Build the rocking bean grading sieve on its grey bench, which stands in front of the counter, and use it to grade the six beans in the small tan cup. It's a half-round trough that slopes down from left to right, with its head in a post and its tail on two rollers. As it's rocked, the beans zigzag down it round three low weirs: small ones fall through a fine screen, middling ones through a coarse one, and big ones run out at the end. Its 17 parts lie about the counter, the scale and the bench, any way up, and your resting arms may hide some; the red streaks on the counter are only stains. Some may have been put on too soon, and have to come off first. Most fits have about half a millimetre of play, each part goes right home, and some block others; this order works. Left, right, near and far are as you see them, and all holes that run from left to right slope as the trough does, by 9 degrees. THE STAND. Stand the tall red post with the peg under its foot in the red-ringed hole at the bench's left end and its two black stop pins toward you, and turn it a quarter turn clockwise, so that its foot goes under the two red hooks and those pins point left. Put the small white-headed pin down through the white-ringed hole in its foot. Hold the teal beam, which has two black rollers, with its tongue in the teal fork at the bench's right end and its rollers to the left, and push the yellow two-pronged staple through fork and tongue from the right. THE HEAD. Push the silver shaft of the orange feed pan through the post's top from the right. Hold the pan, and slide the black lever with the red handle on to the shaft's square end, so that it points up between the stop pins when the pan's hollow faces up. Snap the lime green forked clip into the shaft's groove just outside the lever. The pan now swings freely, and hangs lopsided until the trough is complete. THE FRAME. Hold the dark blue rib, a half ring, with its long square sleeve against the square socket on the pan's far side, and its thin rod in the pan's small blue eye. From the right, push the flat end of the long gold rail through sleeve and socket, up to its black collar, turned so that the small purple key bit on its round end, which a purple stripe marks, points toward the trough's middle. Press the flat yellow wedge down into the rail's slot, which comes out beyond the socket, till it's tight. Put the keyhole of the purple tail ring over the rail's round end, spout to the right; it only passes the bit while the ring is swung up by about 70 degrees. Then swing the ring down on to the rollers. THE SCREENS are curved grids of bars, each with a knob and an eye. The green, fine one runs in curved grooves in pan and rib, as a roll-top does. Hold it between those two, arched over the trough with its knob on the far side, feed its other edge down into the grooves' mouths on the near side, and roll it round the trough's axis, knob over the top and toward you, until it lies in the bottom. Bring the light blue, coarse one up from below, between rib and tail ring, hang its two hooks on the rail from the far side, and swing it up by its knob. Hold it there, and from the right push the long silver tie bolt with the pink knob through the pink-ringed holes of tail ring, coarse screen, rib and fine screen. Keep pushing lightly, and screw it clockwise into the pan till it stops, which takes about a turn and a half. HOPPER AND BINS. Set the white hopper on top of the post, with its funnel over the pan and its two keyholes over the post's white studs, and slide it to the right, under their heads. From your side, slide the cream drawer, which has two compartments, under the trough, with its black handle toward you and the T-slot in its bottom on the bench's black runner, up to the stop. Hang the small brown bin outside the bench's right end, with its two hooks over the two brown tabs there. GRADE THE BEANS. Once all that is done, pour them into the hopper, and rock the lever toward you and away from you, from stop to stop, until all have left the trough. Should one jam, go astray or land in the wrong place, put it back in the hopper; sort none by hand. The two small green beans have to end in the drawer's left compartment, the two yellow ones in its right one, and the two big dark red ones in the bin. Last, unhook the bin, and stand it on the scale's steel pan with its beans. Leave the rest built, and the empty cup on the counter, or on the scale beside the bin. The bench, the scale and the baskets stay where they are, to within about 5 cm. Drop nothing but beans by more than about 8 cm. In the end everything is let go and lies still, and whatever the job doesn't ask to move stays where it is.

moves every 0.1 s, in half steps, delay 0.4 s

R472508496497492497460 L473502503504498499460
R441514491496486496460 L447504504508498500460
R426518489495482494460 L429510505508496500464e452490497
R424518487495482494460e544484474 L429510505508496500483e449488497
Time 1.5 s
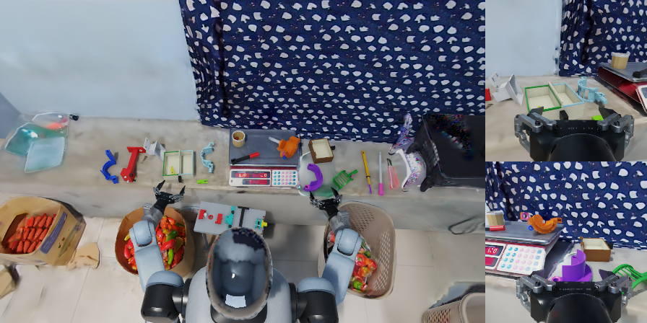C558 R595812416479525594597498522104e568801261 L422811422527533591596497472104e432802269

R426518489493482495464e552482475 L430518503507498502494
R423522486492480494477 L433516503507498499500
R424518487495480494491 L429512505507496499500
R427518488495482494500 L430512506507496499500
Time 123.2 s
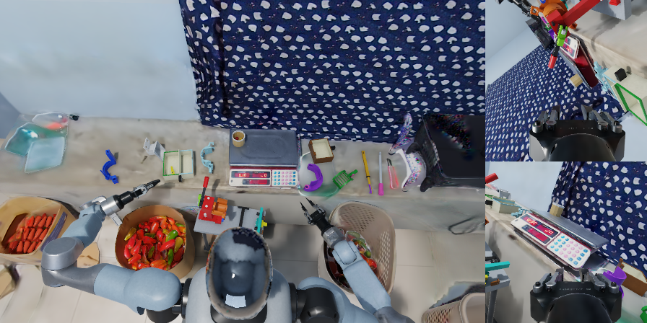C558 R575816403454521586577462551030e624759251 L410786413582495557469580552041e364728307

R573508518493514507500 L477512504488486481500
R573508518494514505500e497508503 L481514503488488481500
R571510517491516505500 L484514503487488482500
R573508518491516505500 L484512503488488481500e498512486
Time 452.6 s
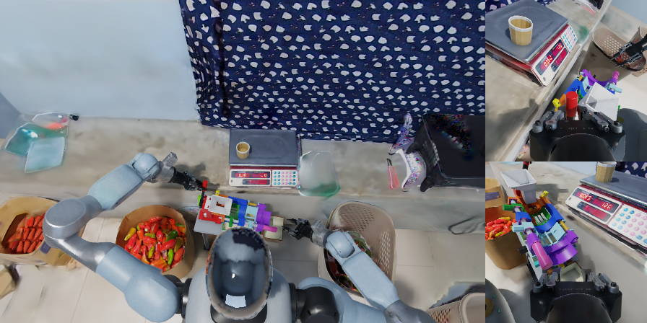C558 R549824375439561550563500577040e631747255 L461795404565576504537473411023e374700328

hold
L499494487514502498500
L498490477530506495500
L498490464534506493500
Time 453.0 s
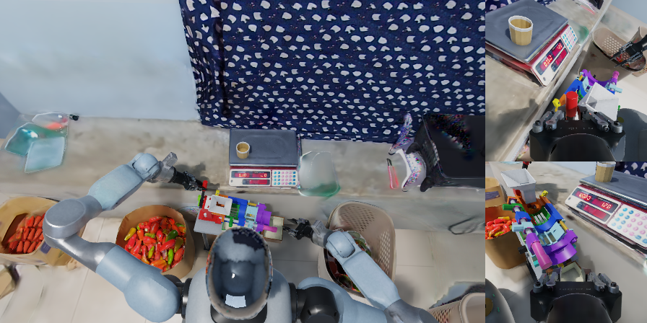C558 R550824375439562550563500577040e631746256 L461795404565576504537473411023e373700326

L501490462534506493500
L504492459533508492500
L504494459532508493500
L502498460532508493500
L502500460533508492500
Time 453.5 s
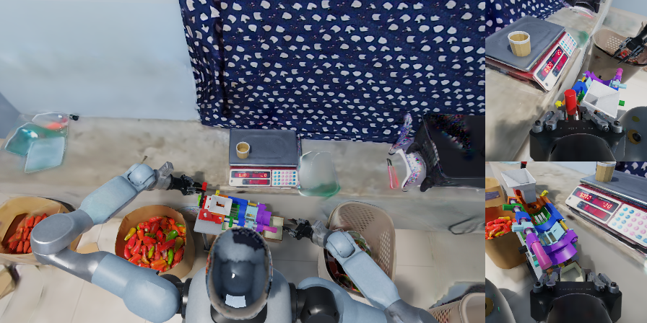C558 R550824375439562550563500577040e631746256 L460793402567572518534492406023e367704316

L499504460533506492500
L499506460530506492500
L499508460530508492500
L496512463532508493500
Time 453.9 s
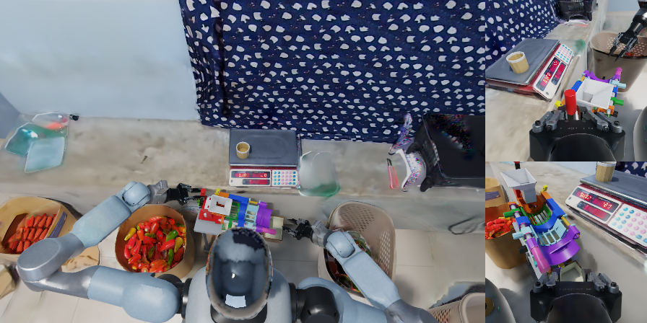C558 R550824374439562550563500577040e631746256 L459791396571563532528516405023e362712300

L495516464532506493500
L495518464532506493500
L497514476516502497500
L495516480511502498500e500492500
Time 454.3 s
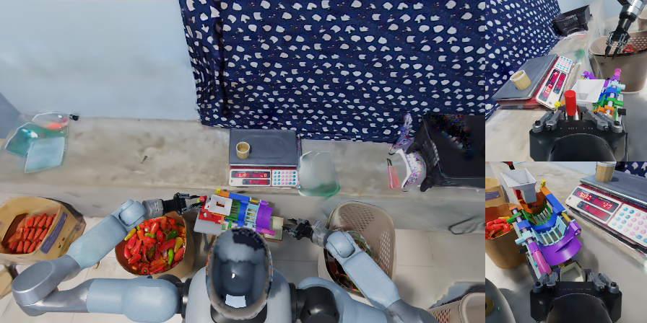C558 R550824374439562550563500577040e631746256 L459792390576548544524541412023e360719286

L497510484521504497500e500488508
L493520480519504497500
L494518487507502499500
L493516490507502499500
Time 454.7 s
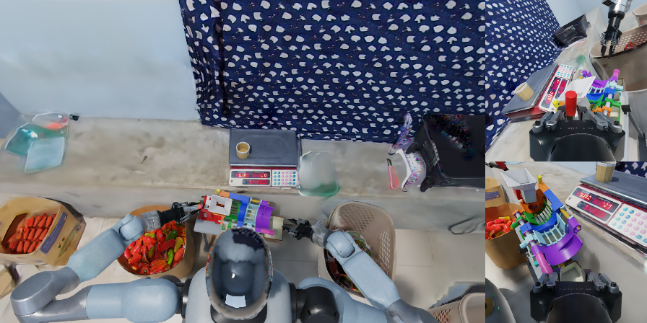C558 R550824374439562550563500577040e631746256 L458793385579538549524554419023e360720280

L495512491514502498500
L494518487513502499500
L492520485513502499500
L493516490510502499500
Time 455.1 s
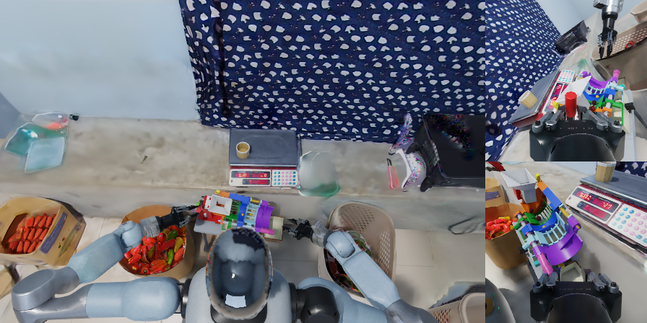C558 R550824374439562550563500577040e631746256 L458794383581530551523563426023e360719282

L496514493
L497508497
L497506497
L497506497
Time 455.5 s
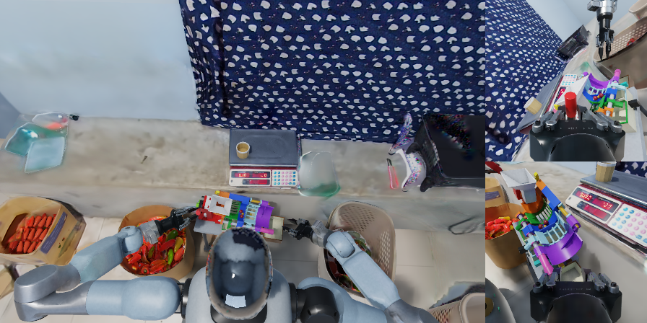C558 R550824374439562550563500577040e631746256 L458795381582522552523571433023e360718285

L497506497
L499504499
hold
hold
